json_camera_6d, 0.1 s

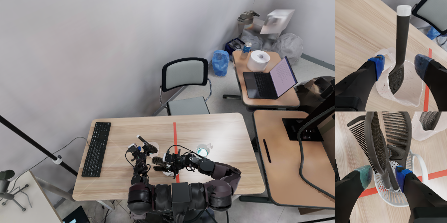R 4 314 1124, -57 32 76, 21 -84 50, 31. L -161 217 1223, -6 -48 87, 79 -56 -25, 41. Camera 1267, -3 -57 -82
{"right": {"position": [0.004, 0.314, 1.124], "rotation": [-0.797, -0.442, -0.411, 0.205, -0.839, 0.504], "gripper": 0.031}, "left": {"position": [-0.161, 0.217, 1.223], "rotation": [-0.606, -0.678, -0.416, 0.793, -0.556, -0.249], "gripper": 0.041}}

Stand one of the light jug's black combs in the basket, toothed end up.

{"right": {"position": [0.009, 0.298, 1.094], "rotation": [-0.787, -0.451, -0.421, 0.212, -0.839, 0.501], "gripper": 0.032}, "left": {"position": [-0.153, 0.213, 1.247], "rotation": [-0.612, -0.672, -0.418, 0.789, -0.555, -0.263], "gripper": 0.041}}
